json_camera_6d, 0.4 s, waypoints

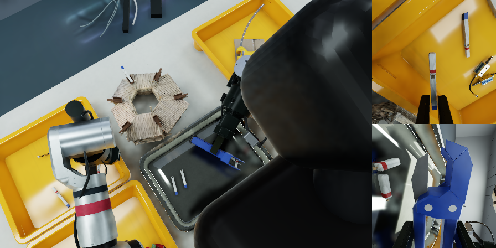R 84 77 862, -46 89 6, -17 -2 -99, 45. L -243 92 829, -14 26 96, -99 -6 -13, 6. Camera 891, 0 -34 -94
{"right": {"position": [0.084, 0.077, 0.862], "rotation": [0.872, 0.462, -0.162, -0.170, -0.024, -0.985], "gripper": 0.045}, "left": {"position": [-0.243, 0.092, 0.829], "rotation": [-0.024, 0.964, -0.266, -0.990, -0.061, -0.130], "gripper": 0.006}}

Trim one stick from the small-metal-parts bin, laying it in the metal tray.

{"right": {"position": [0.084, 0.077, 0.862], "rotation": [0.872, 0.462, -0.161, -0.169, -0.025, -0.985], "gripper": 0.044}, "left": {"position": [-0.216, 0.089, 0.817], "rotation": [-0.558, 0.783, -0.275, -0.813, -0.583, -0.011], "gripper": 0.000}}
